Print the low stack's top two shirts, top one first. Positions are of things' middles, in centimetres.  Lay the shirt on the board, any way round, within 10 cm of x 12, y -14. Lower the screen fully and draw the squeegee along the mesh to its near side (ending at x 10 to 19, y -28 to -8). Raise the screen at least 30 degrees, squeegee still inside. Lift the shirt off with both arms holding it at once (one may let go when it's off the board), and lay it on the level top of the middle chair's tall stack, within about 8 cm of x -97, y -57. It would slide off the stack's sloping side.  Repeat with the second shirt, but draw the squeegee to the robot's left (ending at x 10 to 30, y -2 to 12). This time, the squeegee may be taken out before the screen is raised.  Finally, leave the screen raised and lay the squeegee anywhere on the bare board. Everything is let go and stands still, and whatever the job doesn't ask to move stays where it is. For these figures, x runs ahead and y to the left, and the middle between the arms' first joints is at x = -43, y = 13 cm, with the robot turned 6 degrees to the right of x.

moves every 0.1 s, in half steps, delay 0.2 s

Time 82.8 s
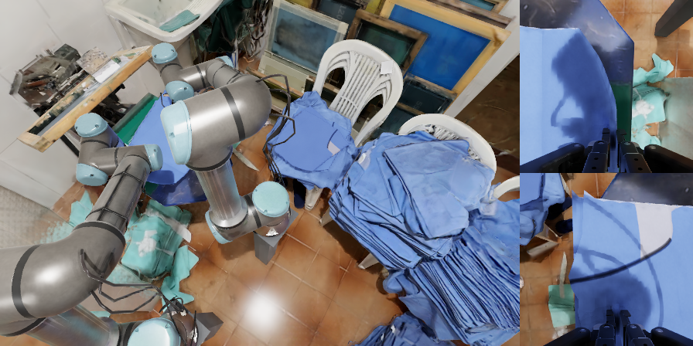C565 R429741430501600500440500420009 L386745367501600500449501414009

R567314450 L591426492
R564316452 L590438496
R560318452 L587446499
R552326456 L582458508
R547334460 L576466512
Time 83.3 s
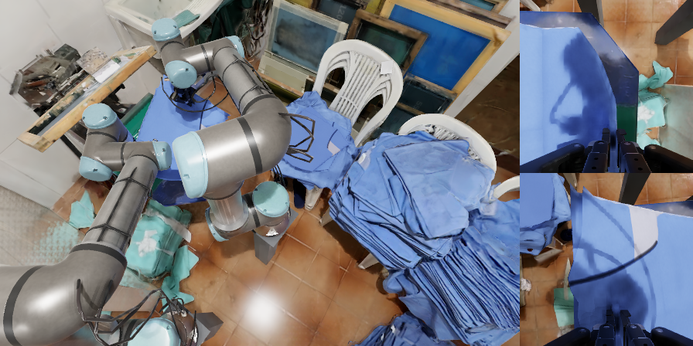C565 R438714423501600500440500420009 L399734365501600500449501414009

R541342465 L572472519
R536348468 L568476524
R528368473 L558482527
R522384478 L552486527
R516412484 L541492524
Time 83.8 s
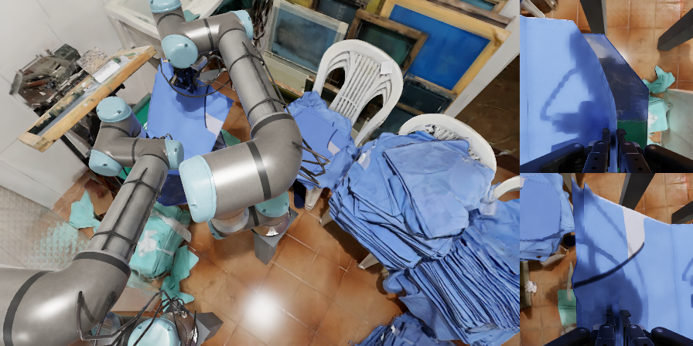C565 R445690418500600500440500420009 L410729367501600500449501414009

R512436489 L531496521
R509460492 L520498515
R506476496 L511498510
R503486497 L506500508
R501492498 L503500505
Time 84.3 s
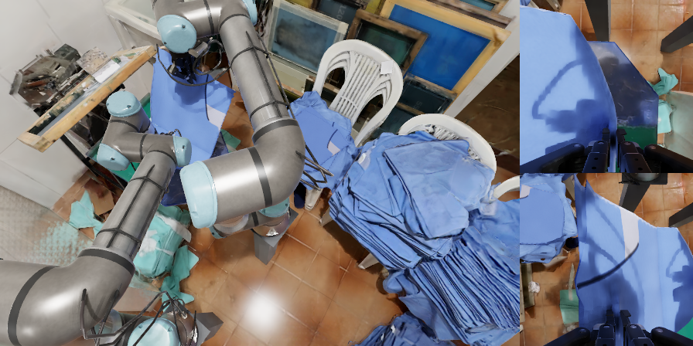C565 R447679416500600500440500420009 L415728370501600501449501414009

R501496498 L503500505
hold
hold
hold
hold
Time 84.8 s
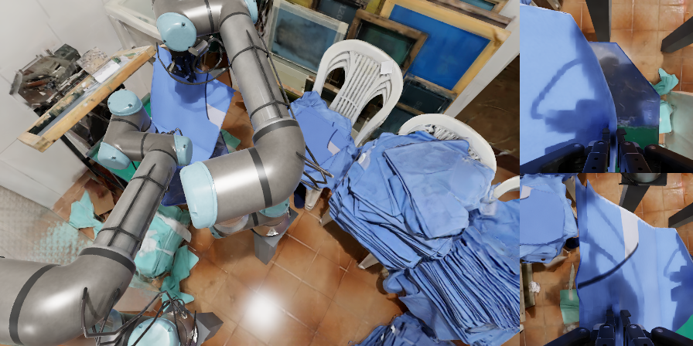C565 R447679416500600500440500420009 L415728371501600500449501414009

hold
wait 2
L499500497500500500525
L499500497500500500525
L499500497500500500525
L498500499500500500525
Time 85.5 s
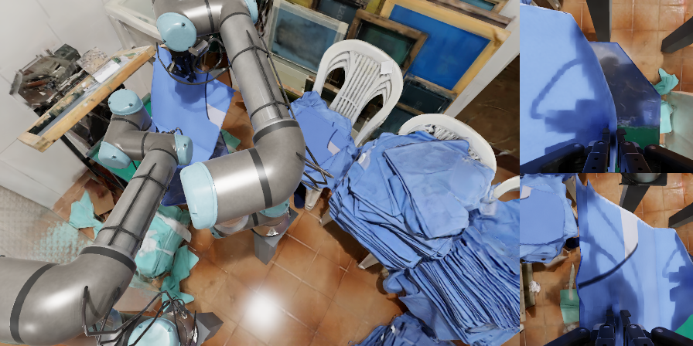C565 R447678416500600500440500420009 L416728371501600500450501414009

L498500499500500500513
hold
hold
hold
hold
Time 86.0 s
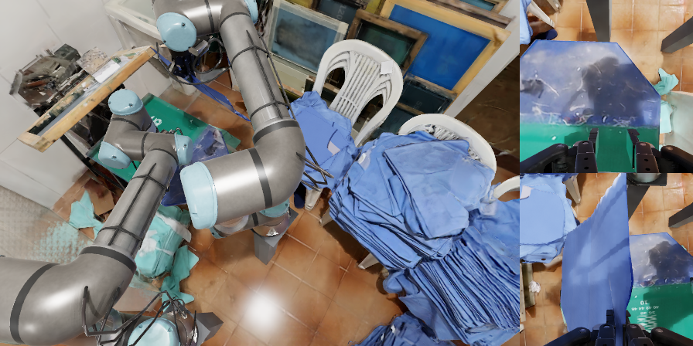C565 R447678416500600500440500420009 L415728371501600500450501414034

hold
hold
hold
hold
hold
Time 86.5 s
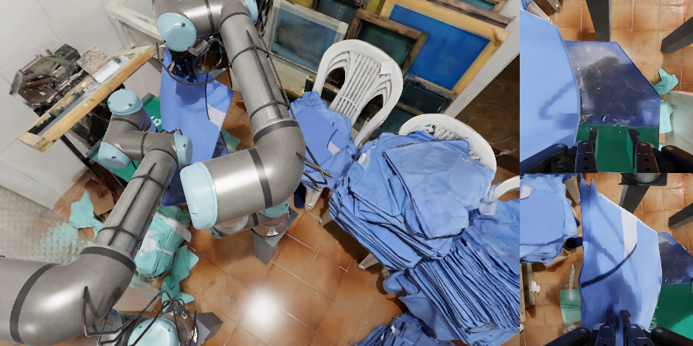C565 R447679416500600500440500420009 L415728371501600500450501414034

R515498513495502496491 L492496487
R529498526492502491491 L481492473
R561494551483506480491 L460482443
R587490575478508472491 L441474416
R617490593473516468491 L421462388
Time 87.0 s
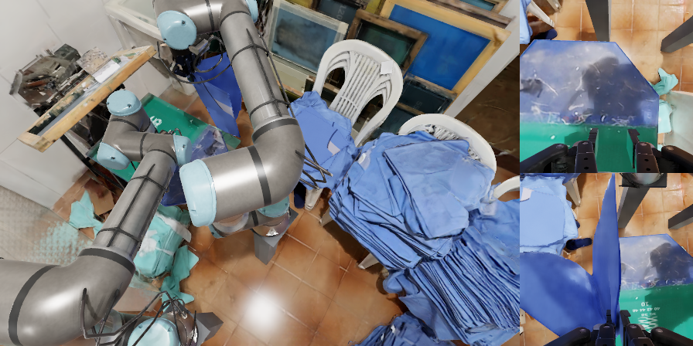C565 R448679417502600498440500420009 L414728370501600501450501414034

R639490604473522468491 L405454366
R658492608475530473491 L395438356501500504500
R670494610478536478491 L392424355503500509500
R687496609482544484491 L393404364508500515500
R697498611487550489491 L394388373510502520500
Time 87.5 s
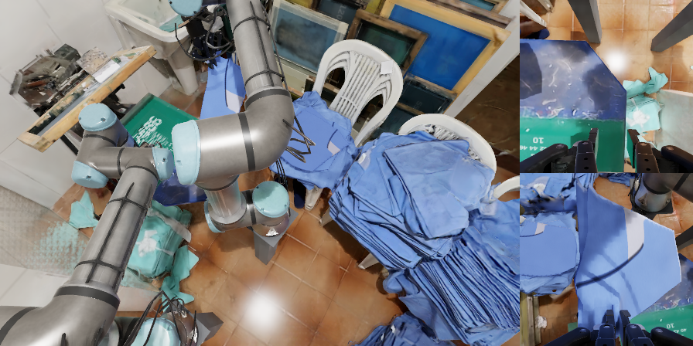C565 R465677431516598485433500426009 L402721353500600501450501414034

R711498600490556492491 L399368385515502526500
R719500588492562493491 L402354394517502531500
R724500562493566496492 L405340404520502534500
R726502542495570496492 L408332409522502537500
R725502514494572498492 L408326415523502539500
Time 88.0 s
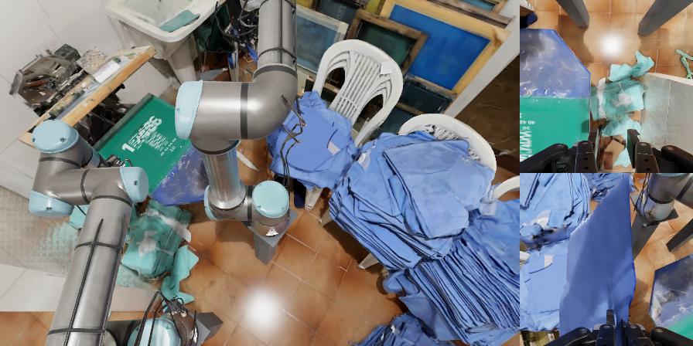C565 R495677447516595473416499446009 L387704335489599507449500414034

R721502492496572499492 L410324416523502539500
R720502464498576499492 L416336422522502537500
R720502445498576499492 L424348429520502534500
R722502427498580499492 L439376442517502526500
R723504415500580500492 L452402455512502521500
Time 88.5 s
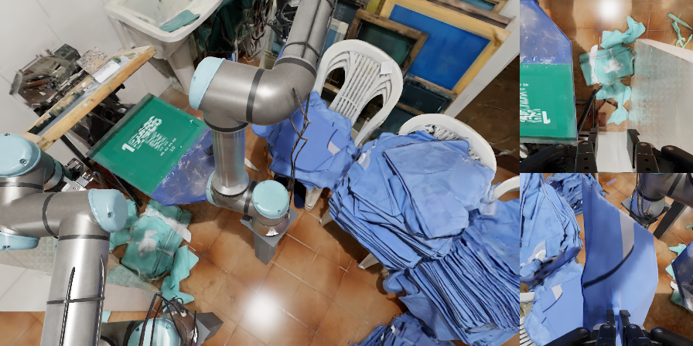C565 R529678449506594467402500481008 L373679322470594518448500415034

R719504407500580500492 L468434470508500515500
R714504404500578500492 L481460481505500510500
R705506401500572500492 L489478490
R699506399500568500492 L495488496
R703510387500564500492 L498494499
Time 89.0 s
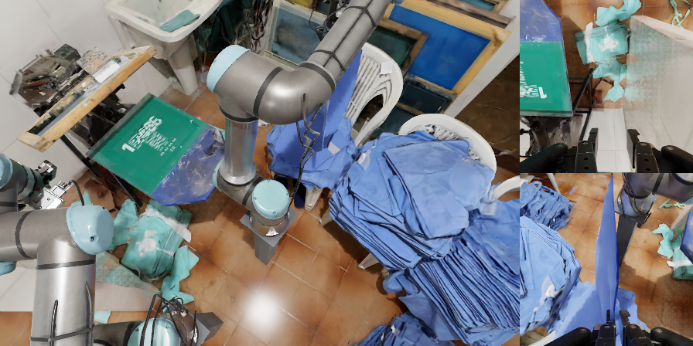C565 R562678437493594467402500522008 L366665316461589524447500415034

R706514378500562500492 L500496500
R702518366500556500492
R695522360500550500492
R683522358503542499492
R674522359505534497492
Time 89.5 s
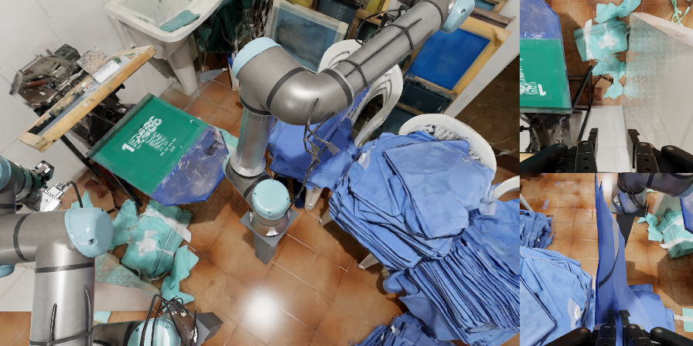C565 R592680420482594471415500552008 L366664316460588525447500415034

R670520358508526494492
R670520358512520489492
R668518359515514486492
R665516362518508483492
R660518363521504482492
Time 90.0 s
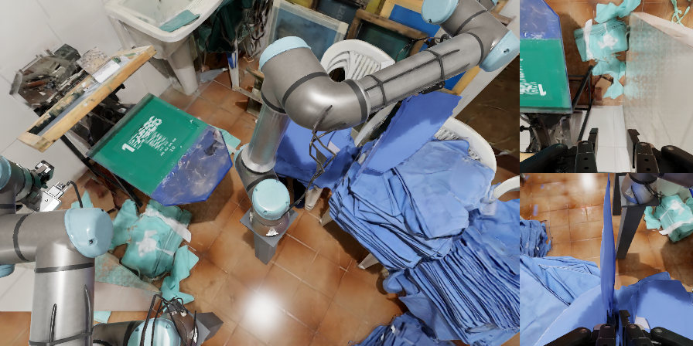C565 R622684397480596478426500567008 L366664316460588525447500415034

R660516365521502482492
R658518364518502483492
R660520365518500485492
R657528366516500484492
R657536368515500486492
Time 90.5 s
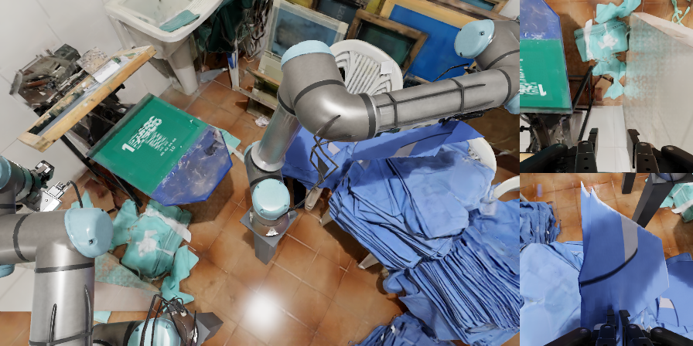C565 R646687377489599488427500568008 L366664316460588525447500415034

R654550369515500486492
R653562373513500487492
R648580376512500489492
R644594381512500489492
R634612386509500490492
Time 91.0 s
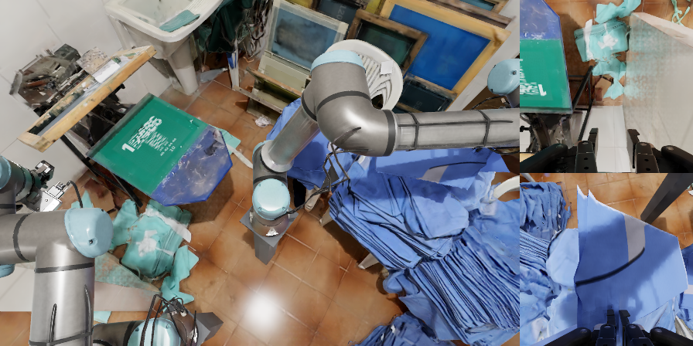C565 R669694358496600496427500568008 L366664316460588525447500415034

R628626392509500492493
R616640401506500496493
R608652409
R596658418
R588664424
